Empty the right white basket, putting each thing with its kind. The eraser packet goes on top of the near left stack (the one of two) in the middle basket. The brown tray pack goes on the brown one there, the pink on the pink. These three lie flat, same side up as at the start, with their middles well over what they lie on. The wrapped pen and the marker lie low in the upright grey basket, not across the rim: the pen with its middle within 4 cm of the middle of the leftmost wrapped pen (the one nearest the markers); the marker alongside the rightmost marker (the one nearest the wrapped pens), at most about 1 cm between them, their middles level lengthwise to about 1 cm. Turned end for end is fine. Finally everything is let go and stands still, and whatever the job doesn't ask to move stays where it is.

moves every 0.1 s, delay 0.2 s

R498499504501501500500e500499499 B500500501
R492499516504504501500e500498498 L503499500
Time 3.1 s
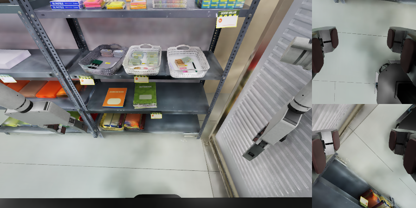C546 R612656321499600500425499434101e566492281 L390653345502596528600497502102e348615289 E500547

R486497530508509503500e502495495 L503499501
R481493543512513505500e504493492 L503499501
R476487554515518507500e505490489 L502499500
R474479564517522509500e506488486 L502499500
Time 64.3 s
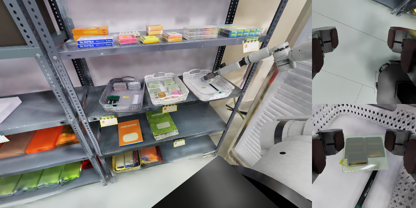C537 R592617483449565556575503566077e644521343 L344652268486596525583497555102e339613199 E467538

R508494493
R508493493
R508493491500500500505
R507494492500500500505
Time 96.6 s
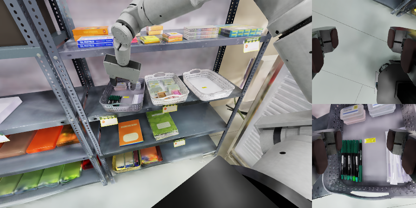C538 R447602427479575563595530497096e536486319 L344652268486596525583497555102e339613199 E467538

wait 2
R511499502500500499500e505496499
R542495509500500495500e520488499
R579492512499500491500e539479498
R604493506497499489500e557473496
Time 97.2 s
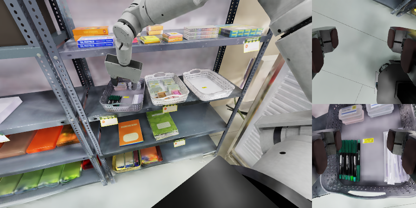C538 R454601428481576562596526498096e542482319 L344652268486596525583497555102e339613199 E467538

R613498491494497489500e570473492
R607506473491495492500e577477488
R591513458489493495500e577484486
R568516451490492497500e569491486
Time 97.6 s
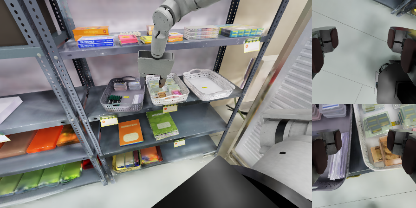C538 R501602424491583555600509503096e567474316 L344652268487596525583497555102e339613199 E467538

R544515455492493499500e554497488
R523510470494495500500e533500493
R507503488e513500497
R501500498
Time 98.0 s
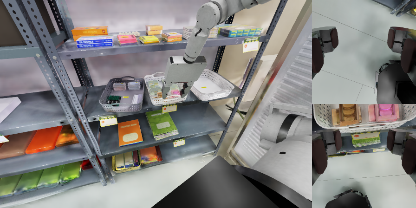C538 R521608407489590543599507512096e588470311 L344652268487596525583497555102e339613199 E467538

hold
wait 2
R501497505501499501500e505501501
R505490517502497502500e518504506
R513481533504494502500e535509513
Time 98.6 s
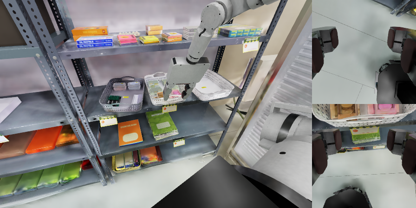C538 R522608405488590542599507514096e595472312 L344652268486596525583497555102e339613199 E467538

R522475548506492503500e550517519
R533475557506491504500e561525521
R546480562507491504500e567534521
R559490562508492503500e569543519
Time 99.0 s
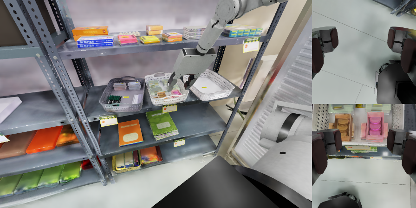C538 R530600422480586547596508525096e609477317 L344652268486596525583497555102e339613199 E467538

R567502557507494502500e566550516
R569514549506495501500e559553513
R567524540504496500500e550553509
R558529529503497500500e539548506
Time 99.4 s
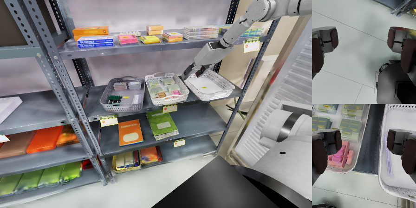C538 R559598450472579554592505540096e638497324 L344652268487596525583497555102e339613199 E467538

R543527518502498500500e528538503
R525518509e516524502
R509507503e505509501
hold
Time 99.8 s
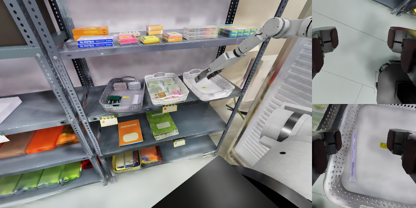C538 R579609459471578556590503543096e651513326 L344652268487596525583497555102e339613199 E467538

hold
hold
hold
R500506501
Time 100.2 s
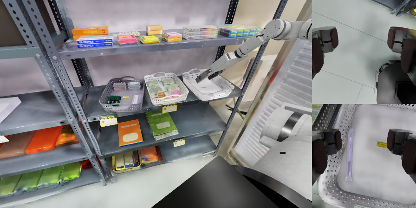C538 R579609459470578556590504543096e652514327 L344652268487596525583497555102e339613199 E467538

R500512501
R500511500
R500512499
R500514500
R500512500
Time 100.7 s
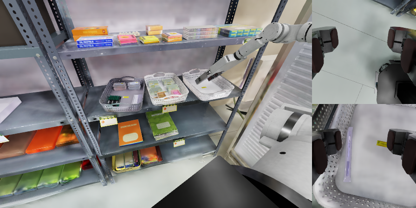C538 R579613459470577556590503543096e653515327 L344652268487596525583497555102e339613199 E467538

R500512500
R500513500
R500512499
R500511500
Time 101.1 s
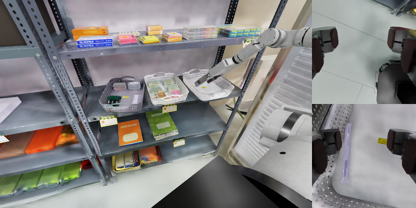C538 R579618460470578556590503543096e653517328 L344652268487596525583497555102e339613199 E467538

R500513500
R500512499
R500512499
R500513500
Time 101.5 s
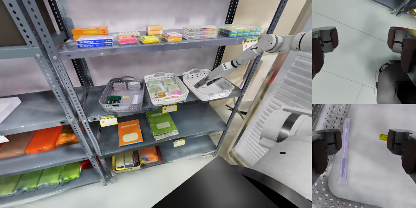C538 R579623460470578556590504543096e653519329 L344652268487596525583497555102e339613199 E467538

R500512500
R500509499
R500507499
R500503500500500499487
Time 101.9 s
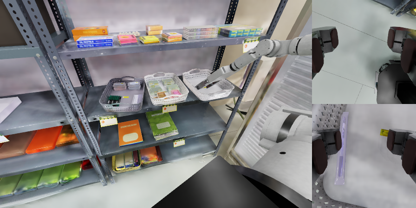C538 R579627460470578556590504543096e653519330 L344652268487596525583497555102e339613199 E467538

R500502500500500499487
R500502500500500500486
R500501500500500500485
R500501501500500500484
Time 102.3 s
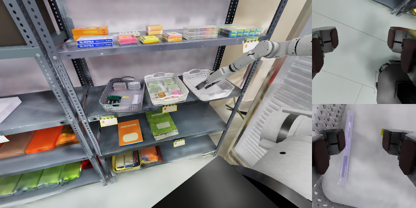C538 R579628460471578556590503543064e653519331 L344652268487596525583497555102e339613199 E467538

R500502501500500500487
R500503501500500500488
R499502501500500500490
R499504501500500500488
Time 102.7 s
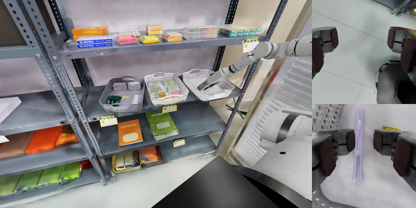C538 R579629460471578556590503543036e653519331 L344652268487596525583497555102e339613199 E467538

R499506502500500500490
R500504501500500500507
R501502499
R500501500
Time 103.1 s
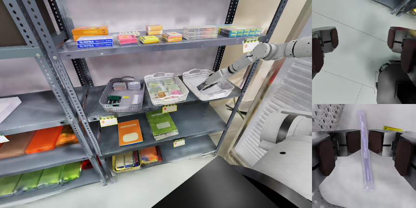C538 R578630461471577556590503543017e652520332 L344652268487596525583497555102e339613199 E467538

hold
R500499500
hold
R500499500
R500498500
R500495500
R500493500
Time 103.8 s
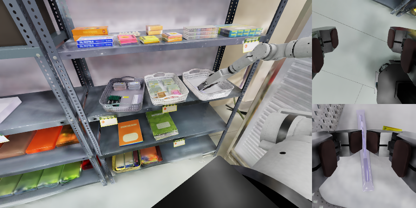C538 R578630461471577556590503543016e652520332 L344652268487596525583497555102e339613199 E467538

R500489500
R499486500
R500488501
R500488501
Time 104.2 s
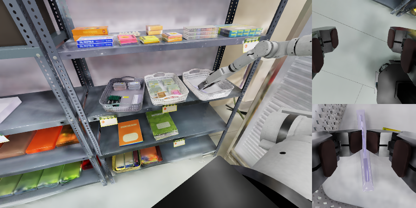C538 R578627460471578556590503543016e652519331 L344652268487596525583497555102e339613199 E467538

R500486501
R500488501
R500488501
R499486500
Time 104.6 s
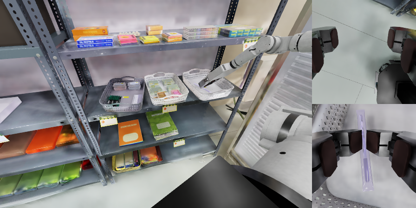C538 R579622460471578556590503543016e652517330 L344652268487596525583497555102e339613199 E467538

R499488501
R500488501
R500486500
R500488501
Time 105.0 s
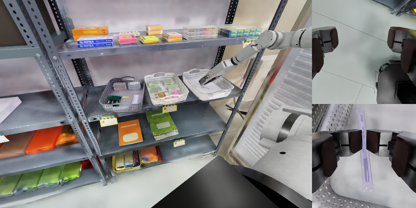C538 R579618460471578556590503543016e652516329 L344652268487596525583497555102e339613199 E467538

R500488501
R500486500
R500487501
R500488501
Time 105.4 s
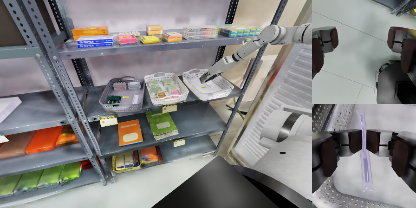C538 R579613460471578556590503543016e651515328 L344652268487596525583497555102e339613199 E467538

R500487500
R500488500
R500494501
R500498501
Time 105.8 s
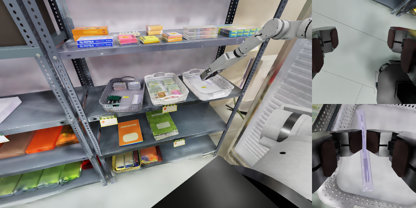C538 R579608460471578556590503543016e651513327 L344652268487596525583497555102e339613199 E467538

hold
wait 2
R498498498499500499500e496496501
R496496492497502498500e489486502
R491493485495503496500e479475503
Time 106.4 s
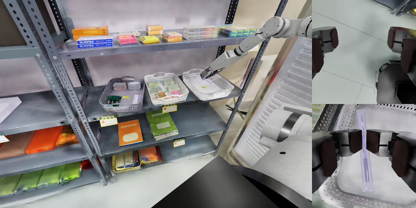C538 R578606460471578555590502543016e649510328 L344652268487596525583497555102e339613199 E467538

R487490478492504493500e468466505
R482489471491506491500e458460506
R477490465491507489500e448458505
R474492459491508487500e439459505
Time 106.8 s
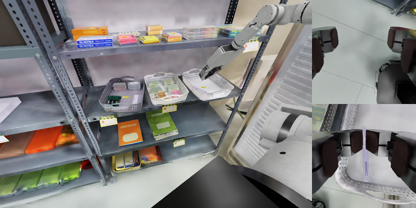C538 R574603451483586548594499535016e636499329 L344652268486596525583497555102e339613199 E467538

R472496454491509486500e433463504
R473498451492509485500e429469503
R475501449494509484500e429476501
R477502451496508484500e432483499
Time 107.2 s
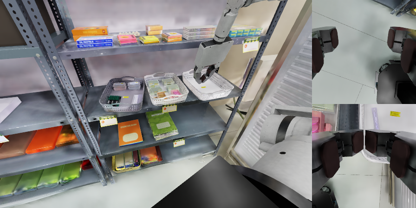C538 R563601430507593535596484522016e610484331 L344652268486596525583497555102e339613198 E467538

R480503455497506486500e438490498
R484503461498505488500e449495497
R490502471499504490500e461498498
R494501484500502494500e477499498
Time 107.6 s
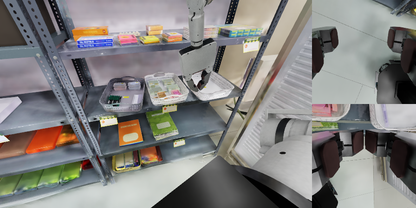C538 R555602410530591528593465512016e586477331 L344652268486596525583497555102e339613198 E467538

R497501494e492500499
hold
hold
hold
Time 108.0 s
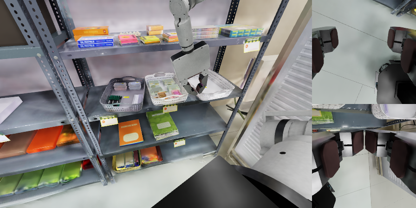C538 R553602406535589528591460510016e577477330 L344652268486596525583497555102e339613199 E467538

hold
R492498508502501501500e494501502
R468494528509502501500e475506506
R436491548516503503500e451513511
R402495554519503507500e434522512
R375501547520503511500e423532511
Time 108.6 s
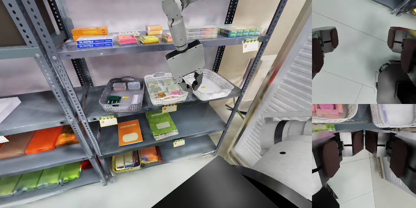C538 R540599418535586538593462501016e565481333 L344652268487596525583497555102e339613199 E467538

R359511530518503515500e422540507
R358522508513502519500e428545502
R373527491508502519500e440543497
R402524484504502515500e454537495
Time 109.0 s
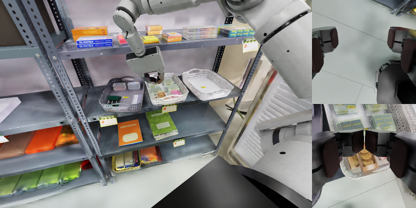C537 R482602434518578560598486487016e537494336 L344652267486596525583497555102e339613198 E467538

R441518485501500509500e473524496
R478508493500500503500e491508498
R496501499
hold
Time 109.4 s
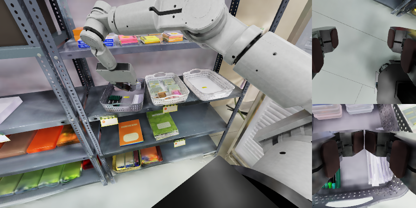C537 R454609429508578563599502485016e523505335 L344652268486596525583497555102e339613199 E467538

hold
hold
R501506500
R501512500
R501513499
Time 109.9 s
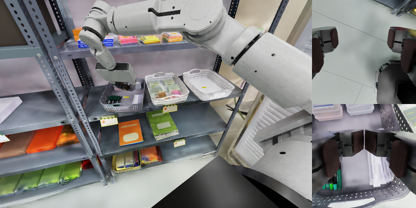C537 R454609429508578563599502485016e522506335 L344652268486596525583497555102e339613199 E467538

R501513500500501500500
R501513500
R501512500
R501513500
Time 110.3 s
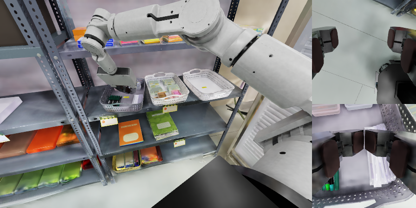C537 R454615429508578562599502484016e521508336 L344652268486596525583497555102e339613199 E467538

R501514500500501500500
R501513500
R500513500
R501513500
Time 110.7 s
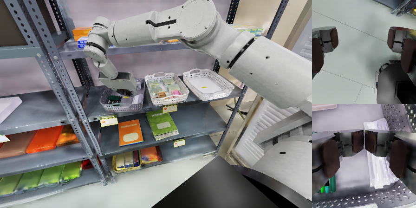C537 R455621429509578562599502483016e520510336 L344652268486596525583497555102e339613199 E467538

R500513499
R500510499e500507507
R500508500e501506507
R500506499499500500516
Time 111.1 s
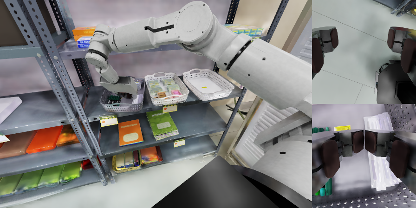C537 R454625429509577563599502484016e520512337 L344652268486596525583497555102e339613199 E467538

R500503500500500500516
R500501500
R500499500500500500506
R500496500500500500507
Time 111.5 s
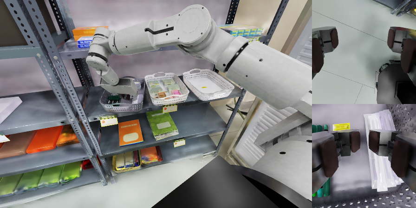C537 R455627429509578562599502484024e520513339 L344652268486596525583497555102e339613199 E467538

R500494500500500500505
R500490500
R500487500
R500489500
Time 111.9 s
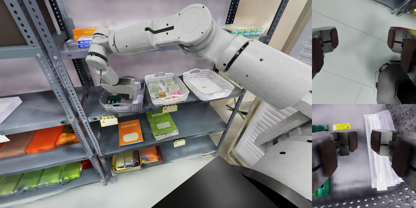C537 R455626429509578562599502484034e520512338 L344652268486596525583497555102e339613199 E467538

R500489501500500500507
R500487501500500500510e503498503
R500489500
R499491499500500500513
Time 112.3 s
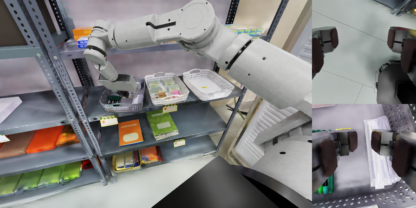C537 R455619429509577563599502484037e521511338 L344652268486596525583497555102e339613199 E467538

R499487500500500500514
R499489500
R500489500500500500514
R500487500500500500516
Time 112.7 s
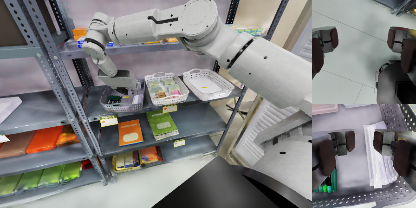C537 R455616429509578562599502483044e522509338 L344652268486596525583497555102e339613199 E467538

R499490500
R500490500500500500509
R500487500500500500510
R499489501
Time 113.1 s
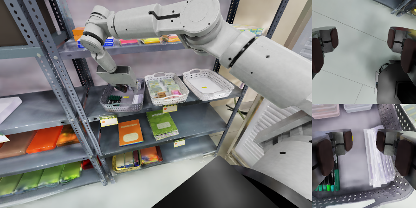C537 R455611429509578562599502483064e522508337 L344652268486596525583497555102e339613199 E467538

R500495500
R500499500
hold
R500500500500500500505
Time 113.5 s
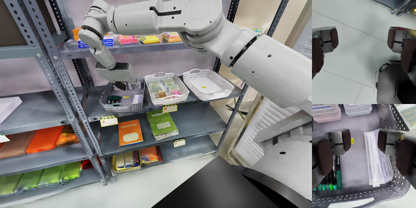C537 R455608429509578562599502483060e523507337 L344652268486596525583497555102e339613199 E467538

R500500500500500500506
hold
hold
hold
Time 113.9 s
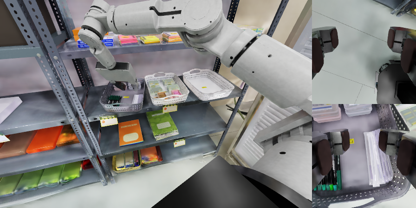C537 R455608429509578562599502483065e523507337 L344652268486596525583497555102e339613199 E467538

hold
hold
R500500500500500500505
R500500500500500500505
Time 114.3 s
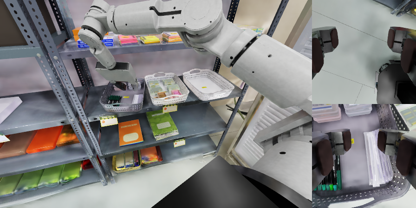C537 R455608429509578562599502483061e523507337 L344652268486596525583497555102e339613199 E467538

hold
hold
hold
hold
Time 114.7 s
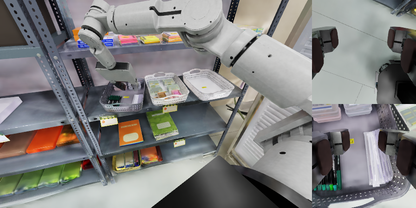C537 R455608429509578562599502483062e523507337 L344652268486596525583497555102e339613199 E467538

R500498500500499500505e502497500
R503492500501497500505e508490500
R506484500501495499500e517482499
R510478498501493499500e524475498
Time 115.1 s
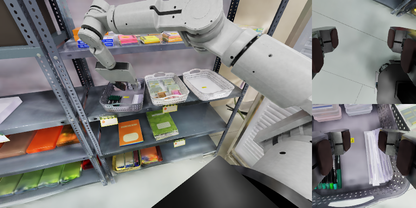C537 R455607428507578563599502486064e525504337 L344652268486596525583497555102e339613199 E467538

R512473495502491500500e533468497
R515470490502489500500e541464494
R517469484501488500500e546464491
R519470477501488500500e550465487
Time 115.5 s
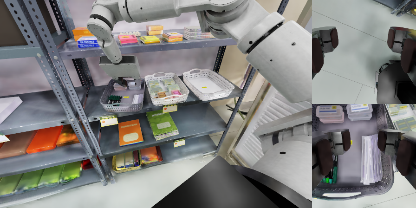C537 R460597426500576565600501499060e538493335 L344652268486596525583497555102e339613199 E467538

R520472470501487500506e553467484
R519476464501486501506e555470481
R518480460501487501500e555475480
R516483458501487501500e551481480
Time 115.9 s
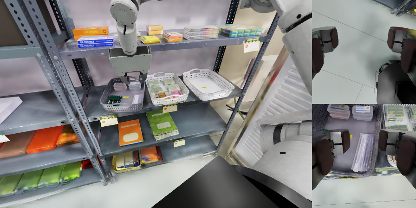C538 R467586412486576564598501520065e560479329 L344652268486596525583497555102e339613199 E467538

R514488460501488502500e547486481
R512491465501491501500e539490483
R509495472500493500500e528494487
R505497483500495501505e518497493
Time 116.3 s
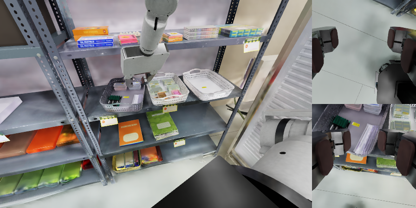C538 R473582397475575562594502535060e577472322 L344652268487596525583497555102e339613199 E467538

R503498495500499501506e508499497
hold
hold
hold
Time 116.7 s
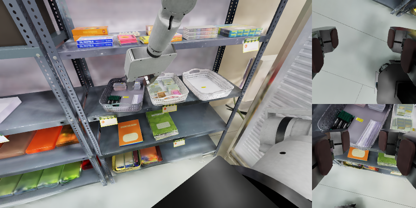C538 R474580391471575560591503541065e584471319 L344652268486596525583497555102e339613199 E467538

hold
hold
R500500500500500500505
R500500500500500500506
